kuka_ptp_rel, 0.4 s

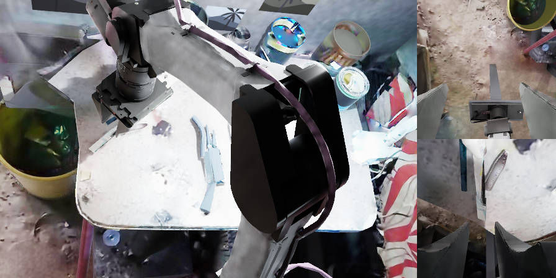R joints 25 110 80 -59 4 74, 304 -62 59, 5 -6 -100, -75 -66 0, 30. L joints 10 86 110 -87 4 9, 277 272 315, 46 1 -89, 0 -100 -1, 87. Camera -3 7 711, 37 -31 -88, -12 -95 28

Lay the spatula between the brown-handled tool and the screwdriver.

R: PTP_REL {A1 0.01, A2 0.40, A3 0.46, A4 -0.16, A5 0.00, A6 0.04}
R: GRIP(29.1)
